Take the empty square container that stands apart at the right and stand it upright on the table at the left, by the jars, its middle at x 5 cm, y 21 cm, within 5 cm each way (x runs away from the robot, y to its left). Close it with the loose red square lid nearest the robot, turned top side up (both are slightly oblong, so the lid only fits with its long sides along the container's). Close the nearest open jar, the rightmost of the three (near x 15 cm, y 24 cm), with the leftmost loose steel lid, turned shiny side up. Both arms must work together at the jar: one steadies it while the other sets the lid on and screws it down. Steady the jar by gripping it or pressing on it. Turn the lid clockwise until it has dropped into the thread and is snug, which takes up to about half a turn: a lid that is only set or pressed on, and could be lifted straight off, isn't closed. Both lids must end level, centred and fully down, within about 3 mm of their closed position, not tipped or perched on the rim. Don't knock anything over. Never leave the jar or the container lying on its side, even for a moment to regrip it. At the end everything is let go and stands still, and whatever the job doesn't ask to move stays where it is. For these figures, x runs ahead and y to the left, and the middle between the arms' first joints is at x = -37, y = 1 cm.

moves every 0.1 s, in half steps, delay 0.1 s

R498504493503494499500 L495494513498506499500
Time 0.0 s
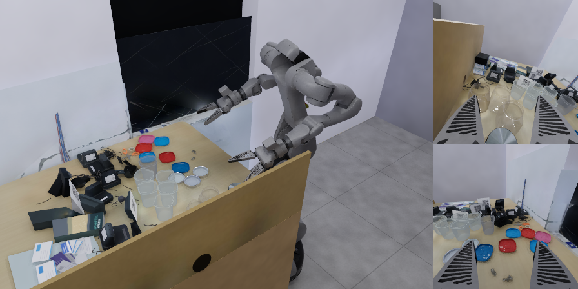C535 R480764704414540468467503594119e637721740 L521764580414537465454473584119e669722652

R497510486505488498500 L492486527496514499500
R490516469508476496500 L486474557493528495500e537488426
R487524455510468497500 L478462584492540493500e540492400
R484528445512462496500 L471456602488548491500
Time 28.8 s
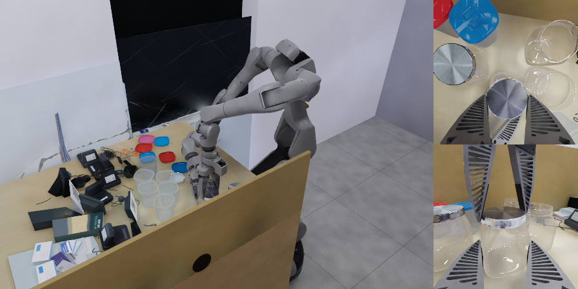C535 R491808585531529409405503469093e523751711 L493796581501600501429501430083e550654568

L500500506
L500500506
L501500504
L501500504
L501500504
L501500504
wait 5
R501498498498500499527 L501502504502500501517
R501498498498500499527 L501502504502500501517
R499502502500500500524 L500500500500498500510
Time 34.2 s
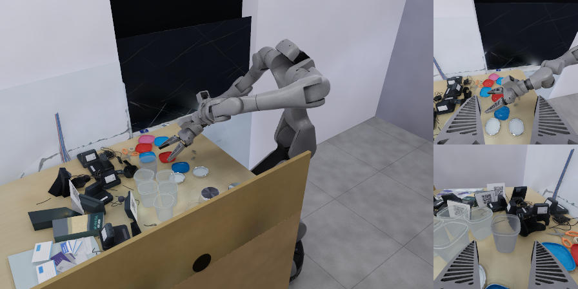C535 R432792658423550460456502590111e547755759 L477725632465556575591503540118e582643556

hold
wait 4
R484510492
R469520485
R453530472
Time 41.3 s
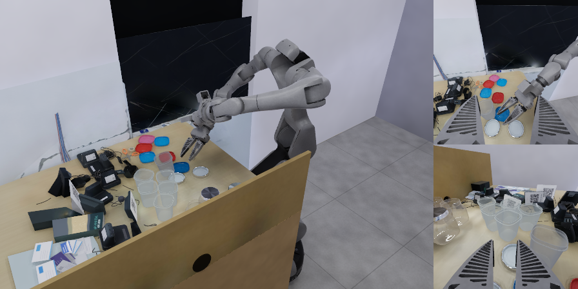C535 R461789646450550429419503559046e550744777 L477725633464555576591502541118e583643556

R502500501500500500505
hold
R500500500500500500505
hold
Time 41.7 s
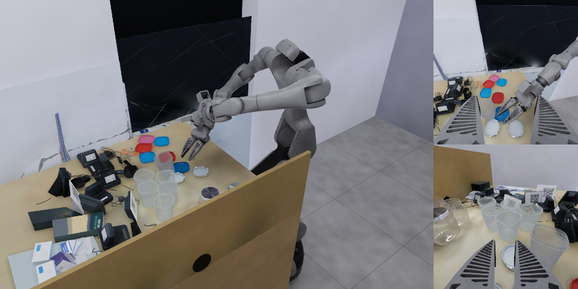C535 R461789646450550429419503559039e550744777 L477725633464555576591502541118e583643556

R500500500500500500505
hold
R500500500500500500505
hold
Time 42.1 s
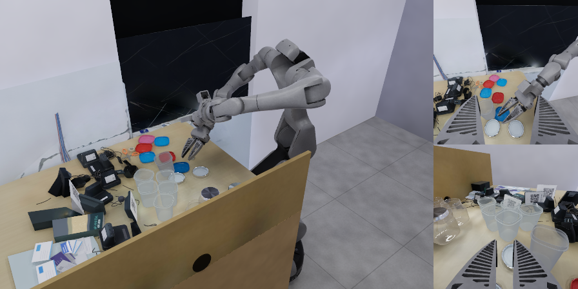C535 R461789646450550429419503559032e550744777 L477725633464555576591502541118e583643556

R500500500500500500505
hold
R500500500500500500505
hold
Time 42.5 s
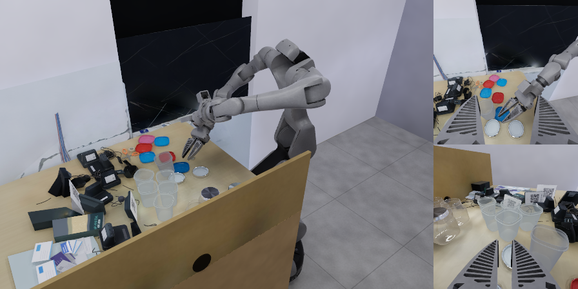C535 R461789646450550429419503559025e550744777 L477725633464555576591502541118e583643556

R500500500500500500505
hold
R500500500500500500505
hold
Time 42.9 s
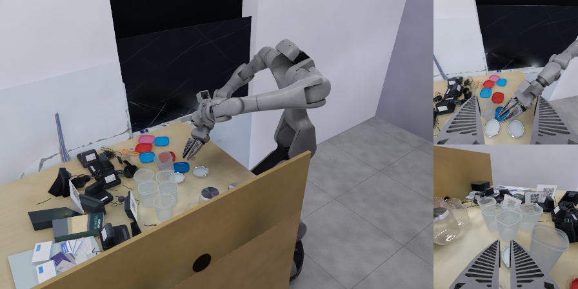C535 R461789646450550429419503559019e550744777 L477725633464555576591502541118e583643556

R500500500500500500505
hold
R500500500500500500505
hold
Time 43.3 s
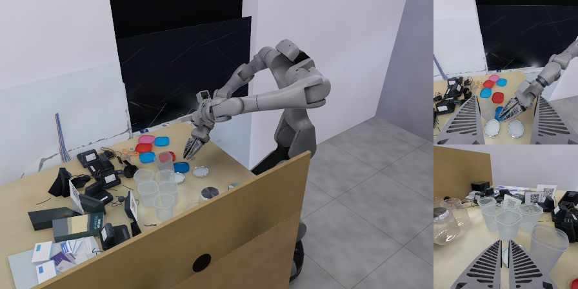C535 R461789646450550429419503559013e550744777 L477725633464555576591502541118e583643556

R500500500500500500505
hold
R500500500500500500505
hold
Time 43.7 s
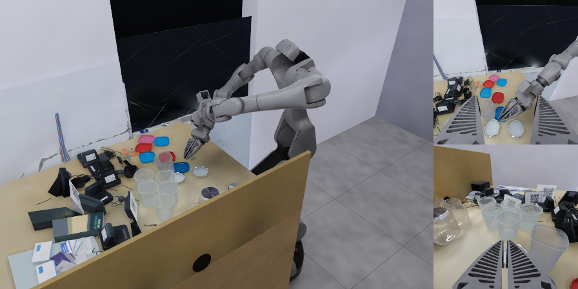C535 R461789646450550429419503559006e550744777 L477725633464555576591502541118e583643556

R500500500500500500505
hold
R500500500500500500505
hold
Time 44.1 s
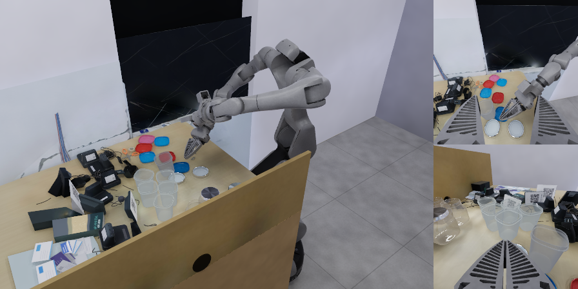C535 R461789646450550429419503559000e550744777 L477725633464555576591502541118e583643556

R500500500500500500505
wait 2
R495500507501504498540
R490500511503510497540
R479498522506520494540
R470494530510528491540
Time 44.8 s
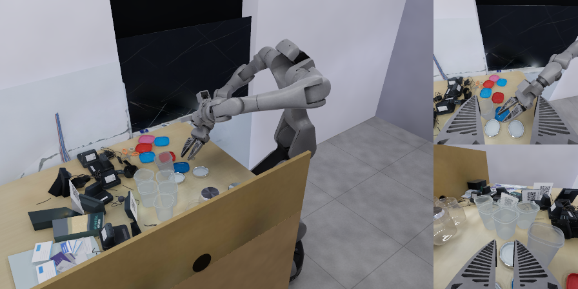C535 R461790647448551431421503562035e551744776 L477725633464555576591502541118e583643556

R465490532510532491540
R464488529510532491540
R465488528510530491530
R465484526509530493515
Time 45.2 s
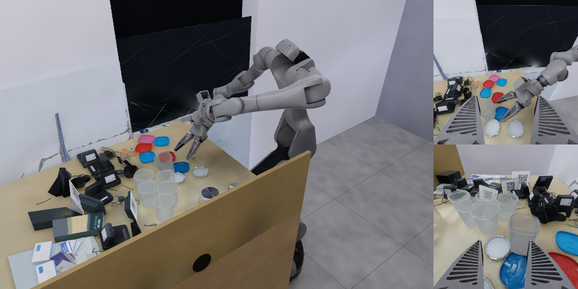C535 R454791656438562451440503580097e550752766 L477725633464555576591502541118e583643556

R470486519506524494500e498540416
R476490513504518495500e502532424
R487496508501512496500
R490496503501508498500
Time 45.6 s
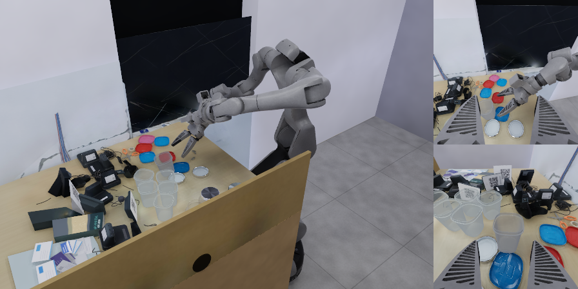C535 R449789660434567465453500588106e549759752 L477725633464555576591502541118e583643556

R493496502
R496498499
hold
hold
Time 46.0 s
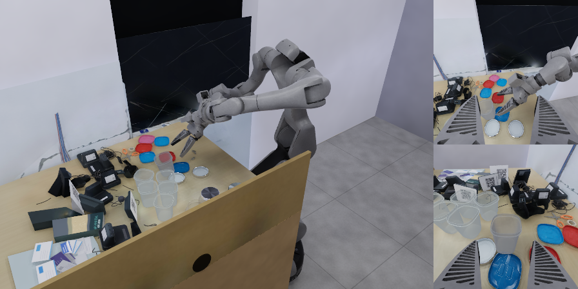C535 R448788661433567467456500590106e548760749 L477725633464555576591502541118e583643556

R487512495
R474526489499500497500
R462536482
R452542479
R456538480e489506466
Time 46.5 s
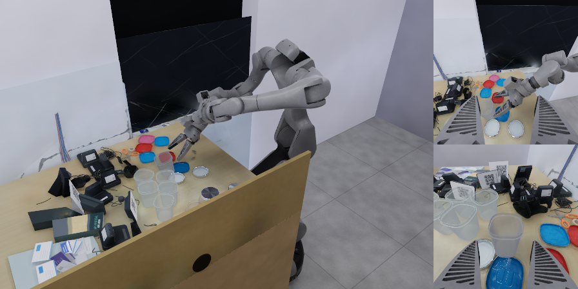C535 R442795658434568467455501589106e546760747 L477725633464555576591502541118e583643556

R459532483e494508464
R475528482
R478522486
R483512488
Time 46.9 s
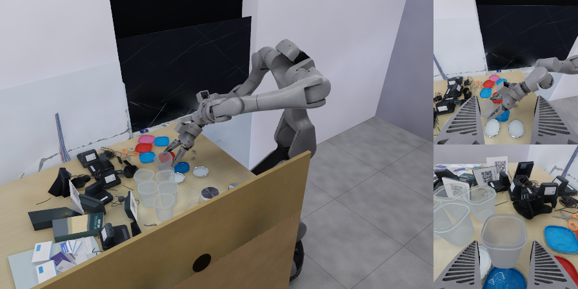C535 R436801656434568467456501590106e544760743 L477725633464555576591502541118e583643556

R488506491
R494502494500500500495
R497500497500500500495e504504489
R501500498500500500490e505504491
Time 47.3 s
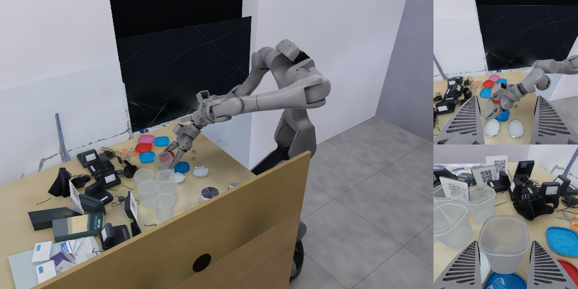C535 R433803654434568467456501590105e543760741 L477725633464555576591502541118e583643556

R500502500500500500490
R502502501500500500490
R502502501500500500490
R502502501500500500490
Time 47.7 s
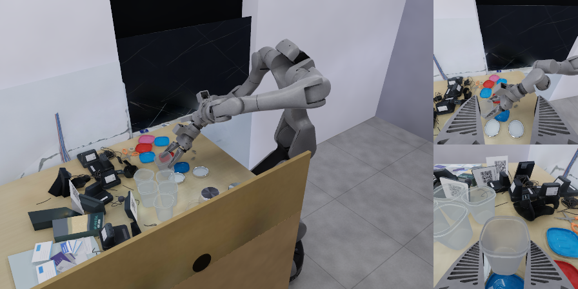C535 R433802654434568467456501590089e543761740 L477725633464555576591502541118e583643556

R500500500500500500490
R500500500500500500495
R500500500500500500495
R500500500500500500495
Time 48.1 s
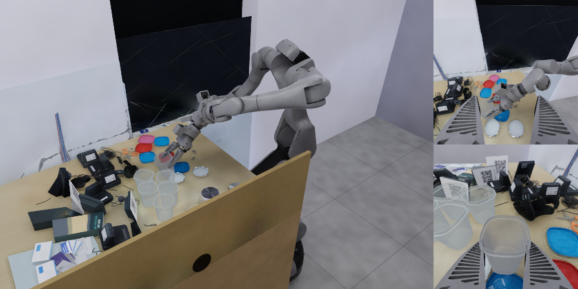C535 R433803654434568467456501590084e544761740 L477725633464555576591502541118e583643556

R500500500500500500505
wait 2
R504490501496500505500
R506478502495500509500
R511462504491500514500
R513450505487500519500
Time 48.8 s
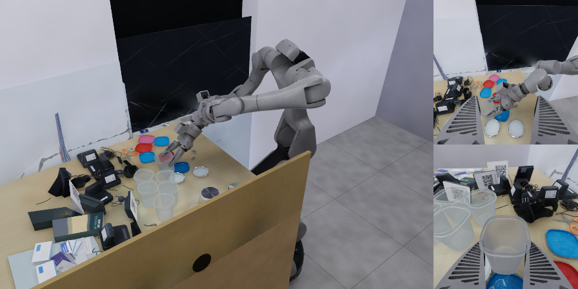C535 R434799654431564465456501590084e546761743 L477725633464555576591502541118e583643556

R512458507488502517500
R512468509491502514500e545500529
R509478505494500511500
R508488503496500505500
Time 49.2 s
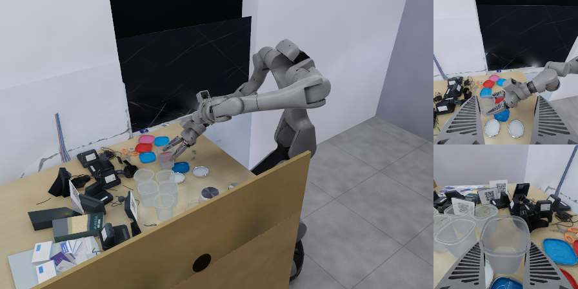C535 R437791655424552461456503590084e554760750 L477725633464555576591502541118e583643556

R501494503
R499496502
R497496501
R497494501
